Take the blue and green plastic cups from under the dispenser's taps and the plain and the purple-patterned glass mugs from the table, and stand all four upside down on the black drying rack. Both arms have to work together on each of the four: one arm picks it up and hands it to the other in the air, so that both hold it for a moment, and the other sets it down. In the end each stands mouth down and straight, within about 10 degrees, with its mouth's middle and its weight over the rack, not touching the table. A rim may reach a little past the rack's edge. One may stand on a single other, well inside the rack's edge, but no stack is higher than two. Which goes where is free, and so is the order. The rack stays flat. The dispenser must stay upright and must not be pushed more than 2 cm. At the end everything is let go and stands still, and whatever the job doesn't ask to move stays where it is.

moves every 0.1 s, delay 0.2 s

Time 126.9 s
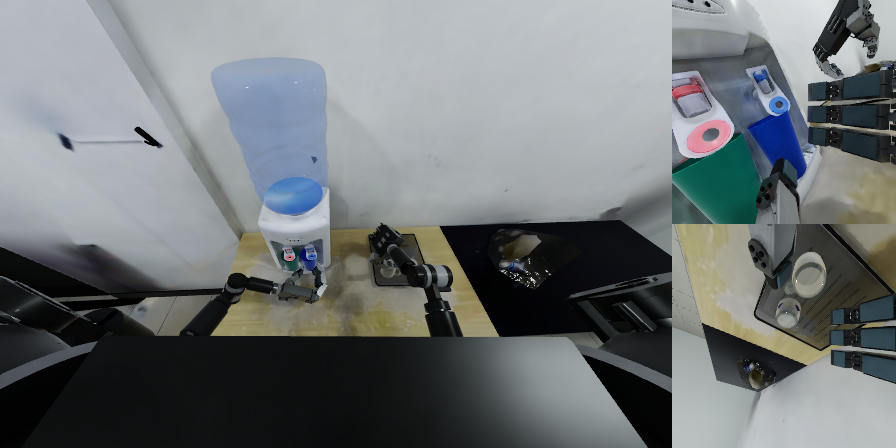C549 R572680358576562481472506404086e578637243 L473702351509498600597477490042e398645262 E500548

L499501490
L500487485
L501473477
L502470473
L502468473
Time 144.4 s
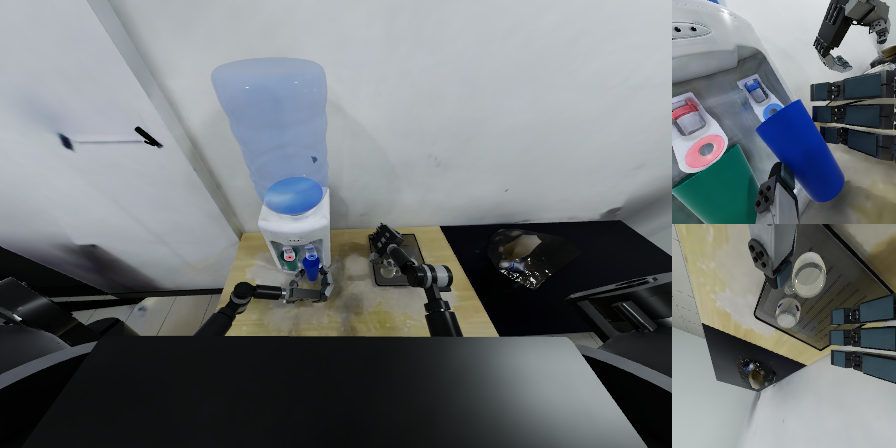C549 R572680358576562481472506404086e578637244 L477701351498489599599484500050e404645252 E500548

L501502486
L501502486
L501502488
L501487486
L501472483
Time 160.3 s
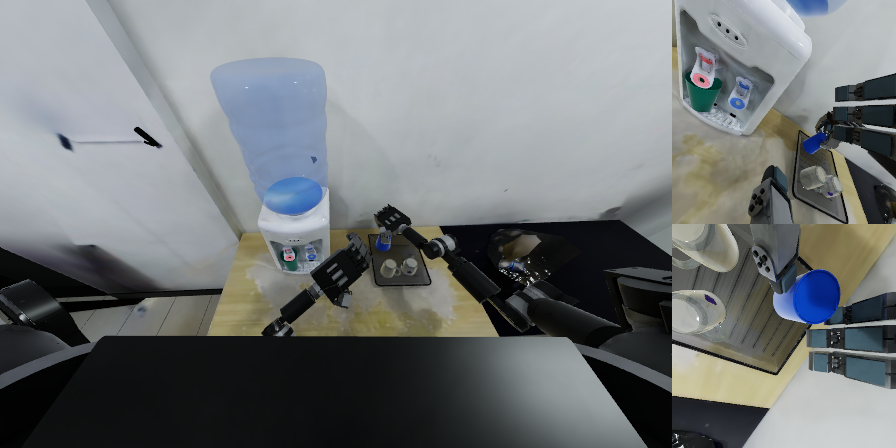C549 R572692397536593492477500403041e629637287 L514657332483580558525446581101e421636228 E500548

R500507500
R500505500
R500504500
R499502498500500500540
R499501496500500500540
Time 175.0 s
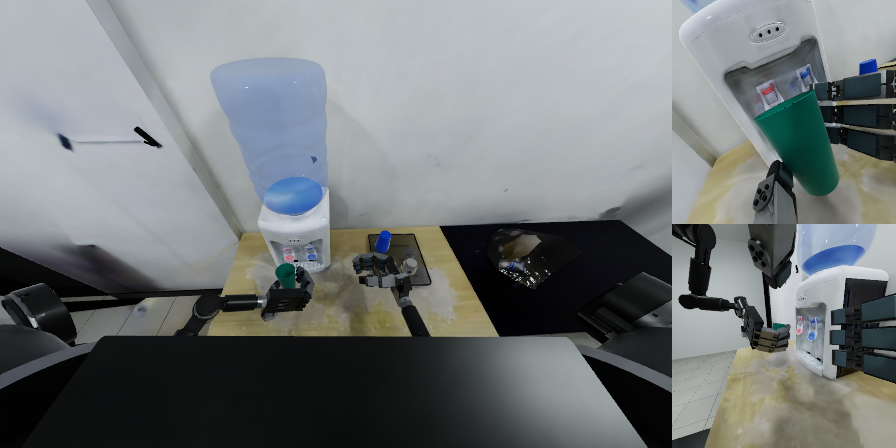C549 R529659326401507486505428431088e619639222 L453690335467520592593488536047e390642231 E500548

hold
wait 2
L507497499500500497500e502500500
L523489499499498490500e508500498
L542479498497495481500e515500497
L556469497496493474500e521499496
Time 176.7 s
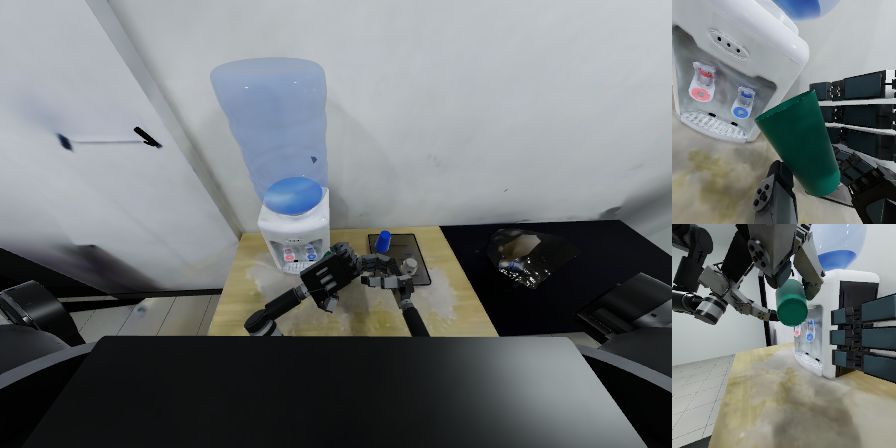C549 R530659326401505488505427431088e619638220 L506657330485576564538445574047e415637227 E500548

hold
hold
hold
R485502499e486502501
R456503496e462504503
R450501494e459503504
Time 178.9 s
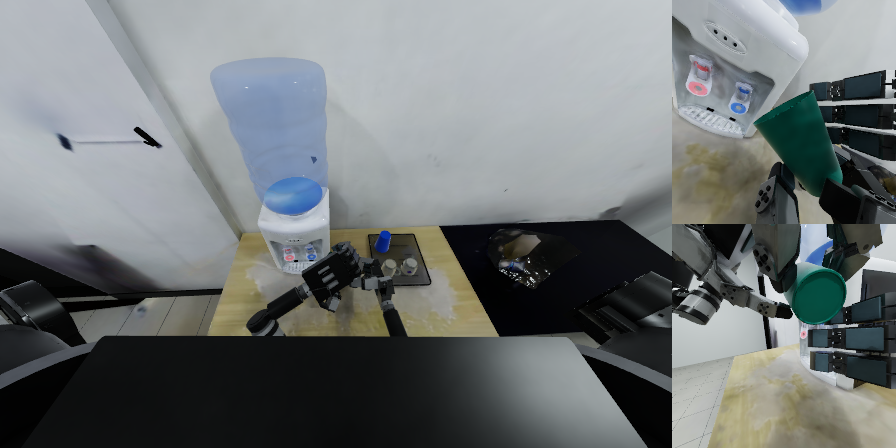C549 R514660326401504489505427432043e605639222 L508657330487578561536446576047e416637227 E500548

hold
L500501499500500500540
L499501498500500500540
L499502498500500500526
L499502498500500500514
L499502498
L499501498
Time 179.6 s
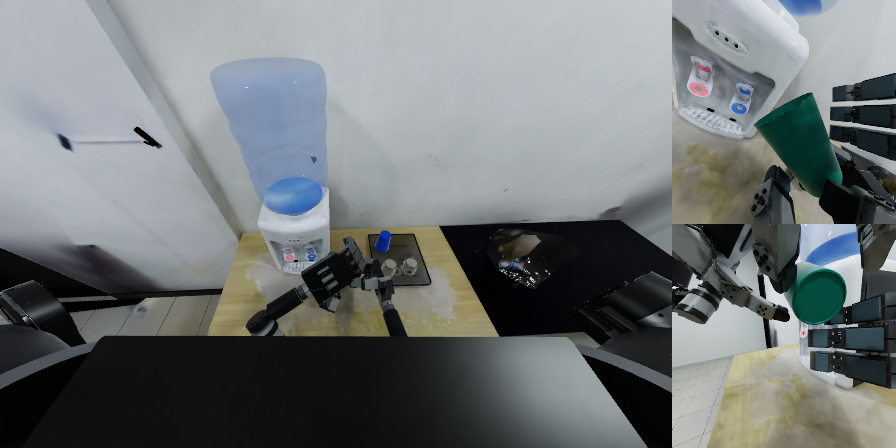C549 R514660326401505489504427432043e605639222 L508657330487578561536446576098e416637227 E500548

L499501498
L500502498e494502502
Le495502502
hold
hold
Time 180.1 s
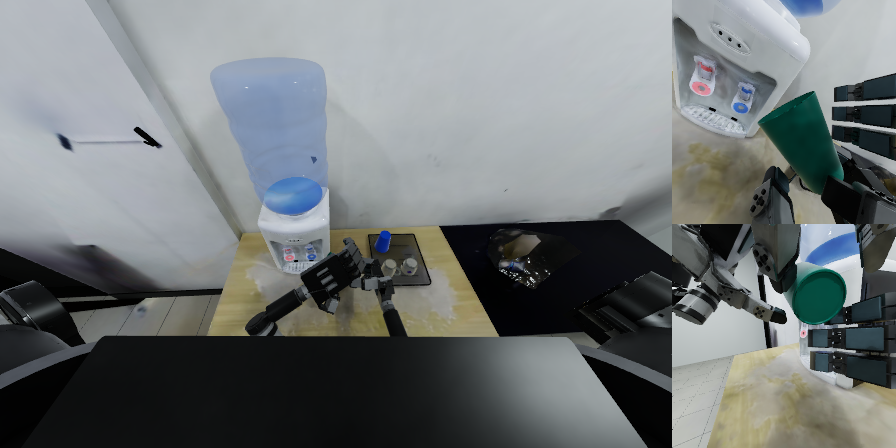C549 R514660326401505489504427432043e605639223 L508657329487578561536446576099e415637226 E500548

hold
R499507502500499499500e501502505
R498525509501497494500e502507517
R501544519502496489500e503511530
R506553525502496487500e503512537
R510548526502497488500e503510535
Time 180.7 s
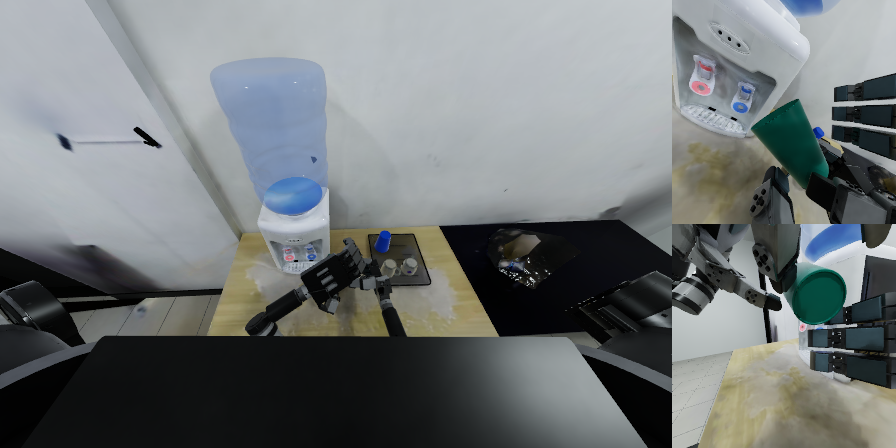C549 R514668329402510486502427432043e605641227 L508657329487578561536446576099e415637226 E500548

R509531520502498492500e502506524
R504512509501499497500e501502510
R500502502
hold
hold
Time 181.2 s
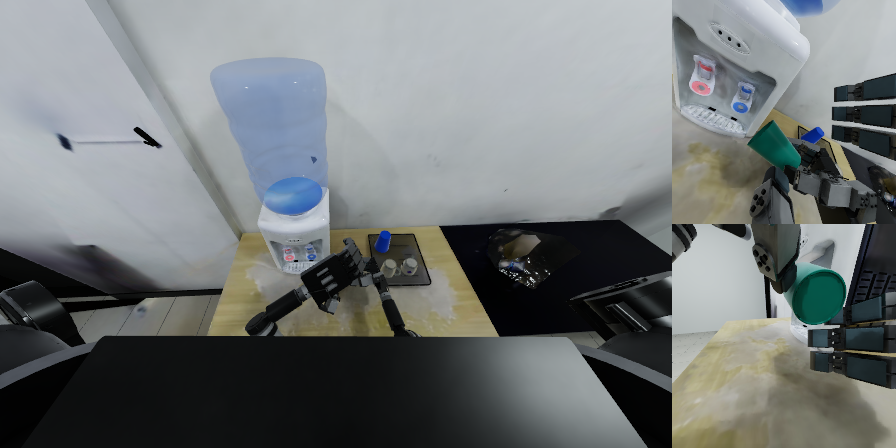C549 R518685338405525483494429430043e607645240 L508657329487578561536446576099e415637226 E500548

hold
R503500502e502500500
R509500509501498497500e508501504
R516500517502496493500e516502509
R525499525503495490500e523502514
R533495531504493488500e530501518
R540492533505491486500e536499520
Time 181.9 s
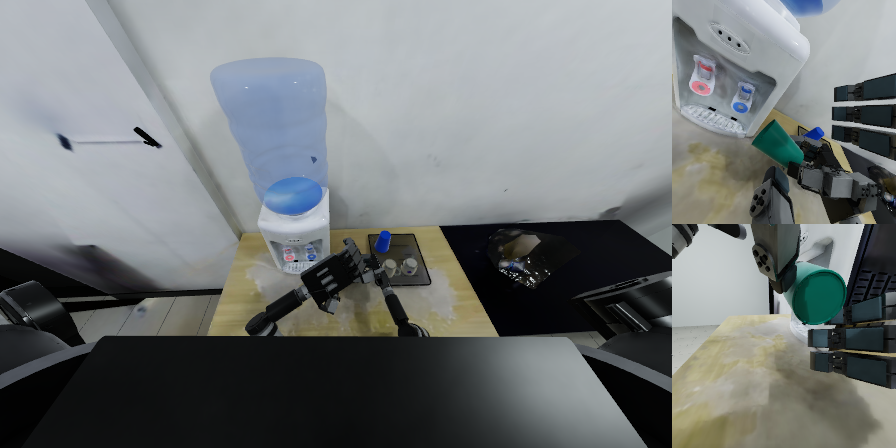C549 R521685342408532478493431428043e612645242 L508657329487578561536446576099e415637226 E500548

R546488534507490482500e540496522
R551484533508490479500e543492524
R556479531508489477500e547488524
R558475527508489475500e546484524
R560474522508489472500e545480522
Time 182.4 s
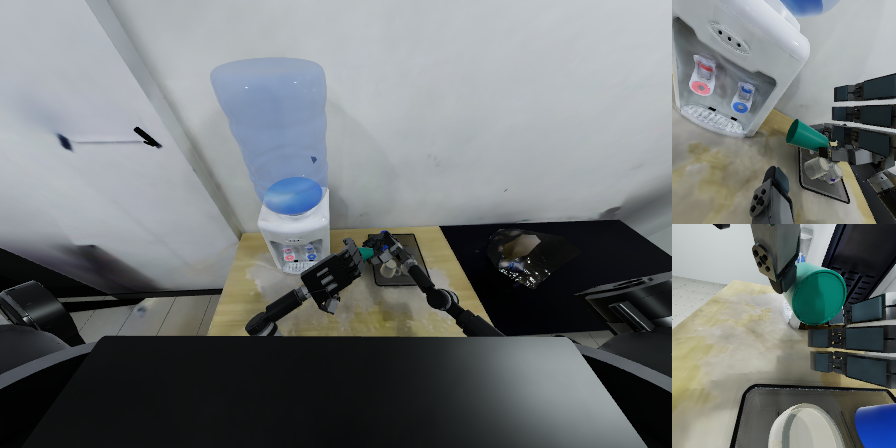C549 R545678359428562469486443419043e632642253 L508657329487578561536446576099e415637226 E500548

R560469519508490473500e544477521
R559471513508491471500e541474519
R559471509508492472500e538473515
R555473505507493473500e533474512
R547475503505495477500e528476510
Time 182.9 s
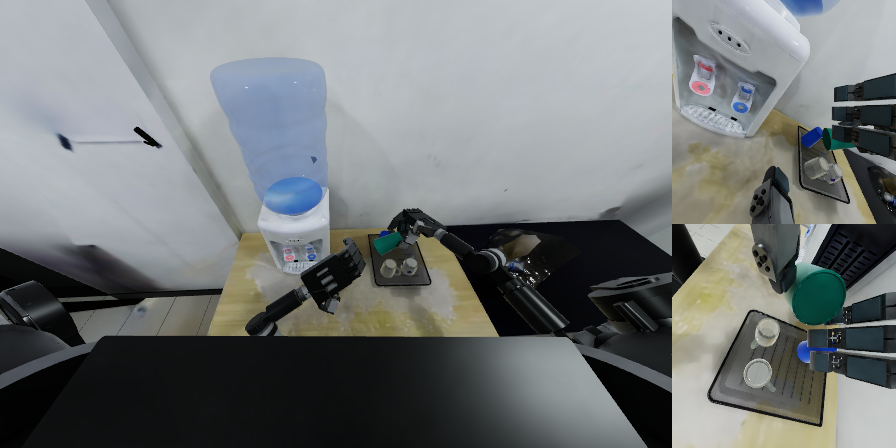C549 R577663369475593471479466408043e655632264 L508657329487578561536446576099e415637226 E500548

R538479501504496481500e521479508
R530484501503498485500e516484505
R517491500502499492500e509491502
R507496500501499497500e503497500
hold
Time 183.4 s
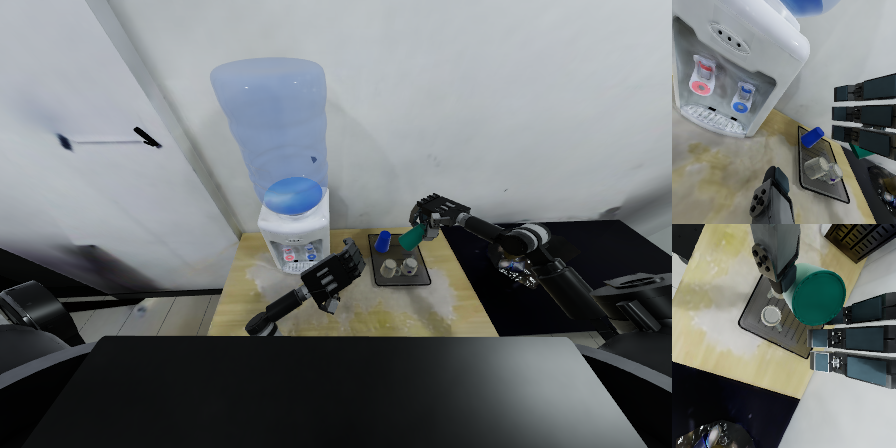C549 R597652370511597479477482404042e667621268 L508657329487578561536446576099e415637226 E500548

hold
hold
hold
R502507505500501499500e496504501
R506524517501502495500e488511506
R510544530502503489500e478517513
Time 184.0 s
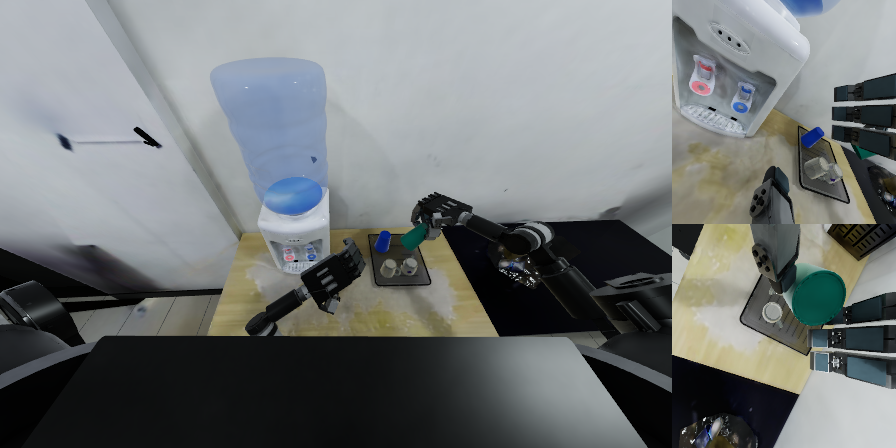C549 R598651370513597479478482404043e668620268 L508657329487578561536446576099e415637226 E500548

R510556537502502484500e470521521
R506564537501500480500e464521526
R501559537502498478500e462517529
R497549532503495477500e464512528
R495532527503494481500e471507524
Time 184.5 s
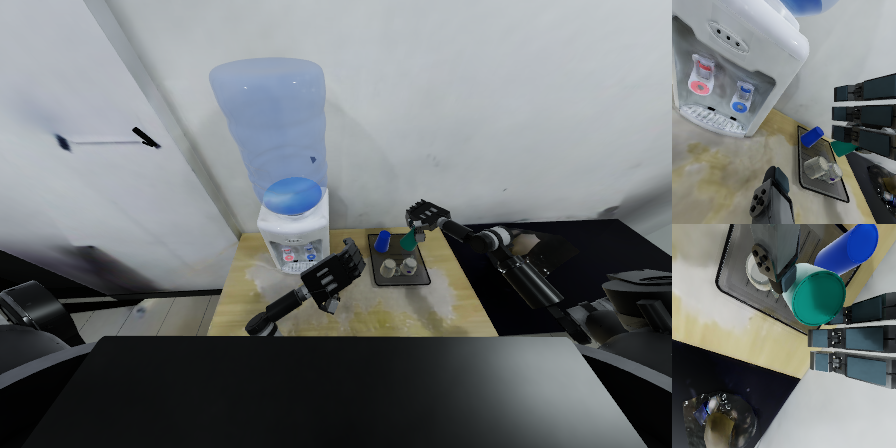C549 R604678387540590482472493404043e654629278 L508657329487578561536446576099e415637226 E500548

R496517517502496488500e482503515
R497505506501498496500e493501506
hold
hold
hold
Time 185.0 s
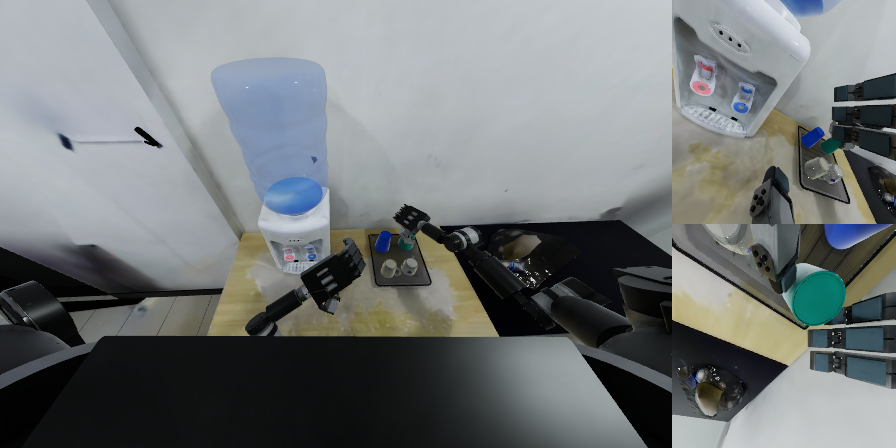C549 R603690397562578489478503402043e643632287 L508657329487578561536446576099e415637226 E500548

hold
R500507500
R500513500499501499500
R499514500
R499512500
R499509501
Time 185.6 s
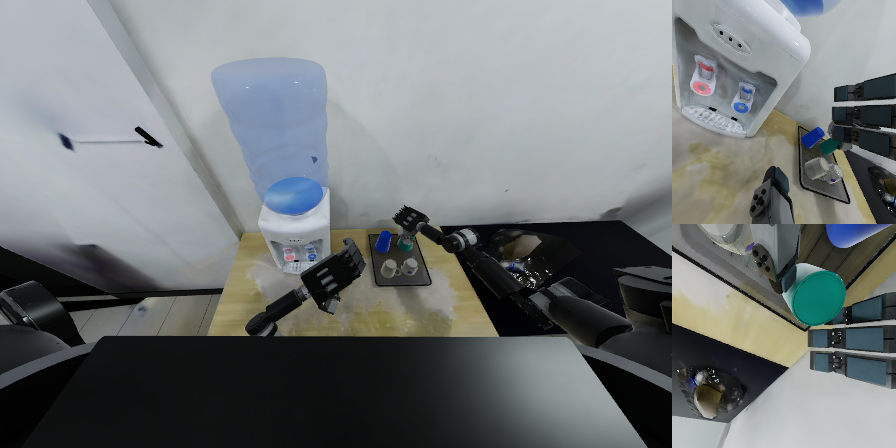C549 R603693397562578488477503403043e642633287 L508657329487578561536446576099e415637226 E500548

R500507500
R500505500
R500503500
R499501498499500500540
R499501496499500500540
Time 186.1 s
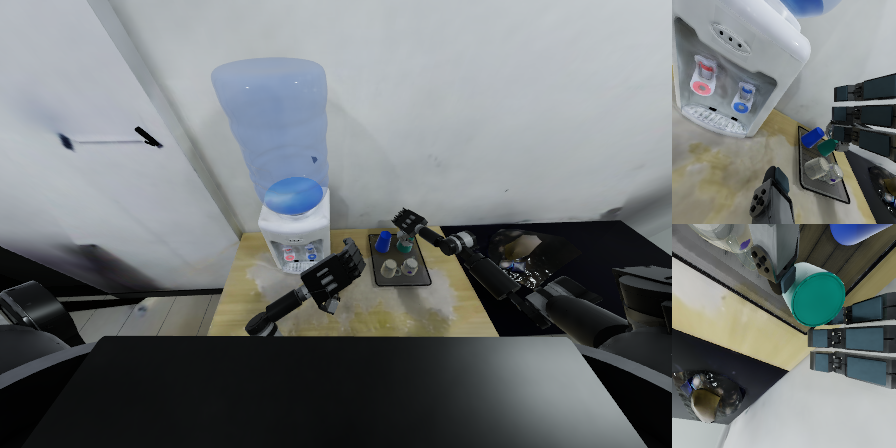C549 R603697397562578488477503403043e641633287 L508657329487578561536446576099e415637226 E500548

R499501497500500500514
hold
R500485500
R500470500
R499459500
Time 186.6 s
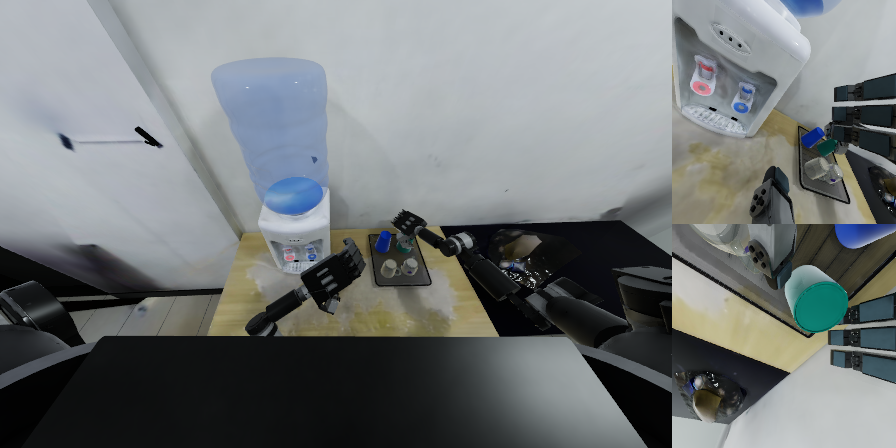C549 R602697395562577487478501403085e641633287 L508657329487578561536446576099e415637226 E500548

R501450501
R501449500
R501449500
R501471500
R500493500
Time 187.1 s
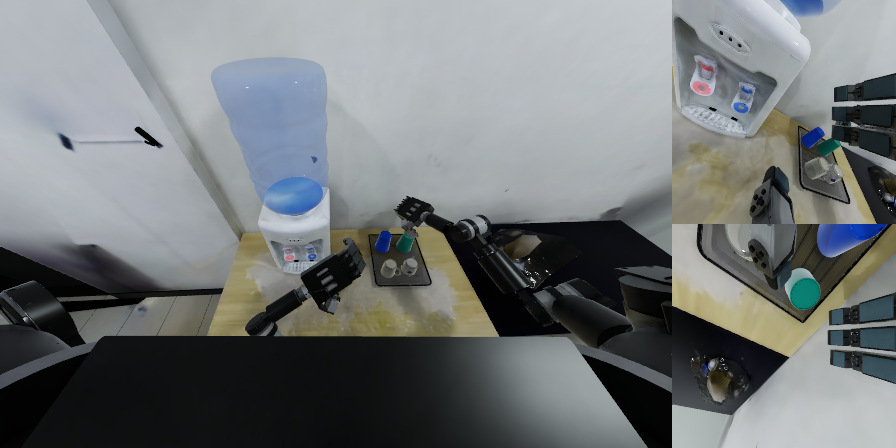C549 R602673395562577487478501402084e643631288 L508657329487578561536446576099e415637226 E500548

hold
hold
hold
hold
hold
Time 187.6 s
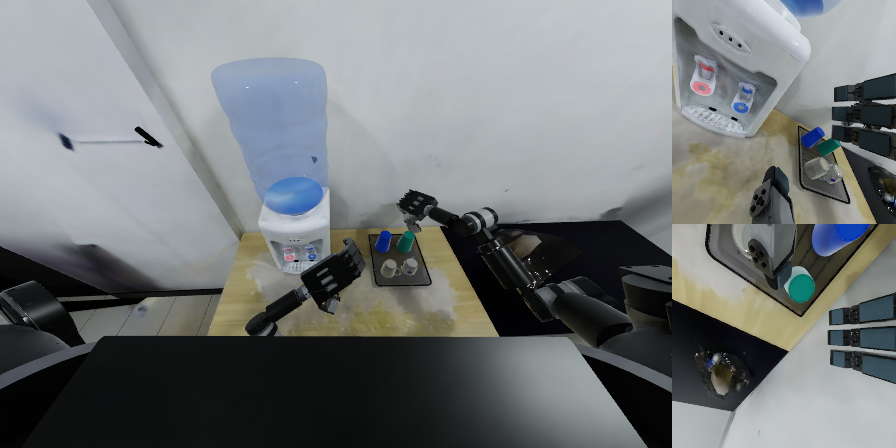C549 R602667396562578488477502403084e644630290 L508657329487578561536446576099e415637226 E500548

hold
hold
hold
hold
hold
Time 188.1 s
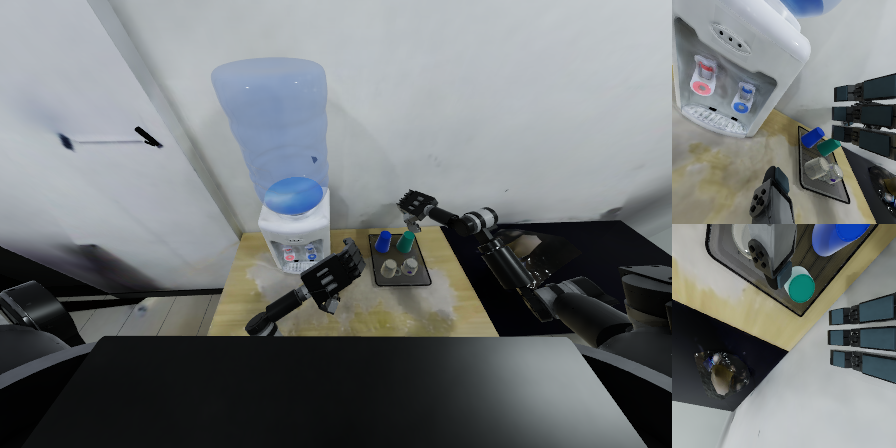C549 R602667396562578487477502403084e644630290 L508657329487578561536446576099e415637226 E500548

hold
hold
hold
hold
hold
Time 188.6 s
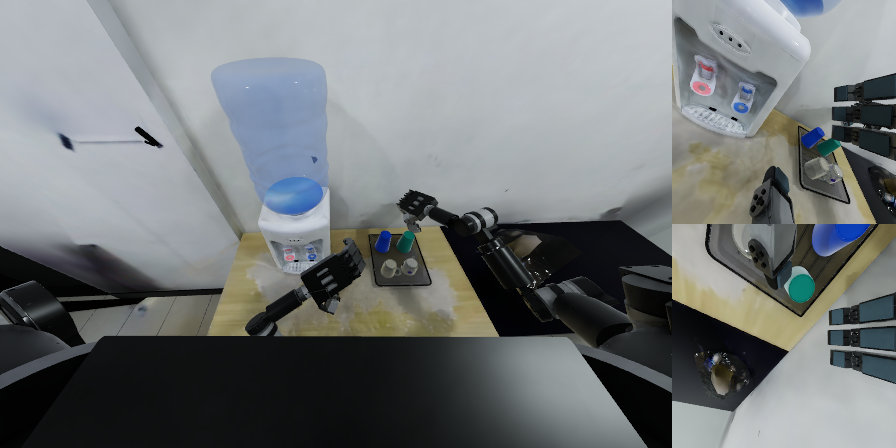C549 R602667396562578487477502403084e644630290 L508657329487578561536446576099e415637226 E500548

done
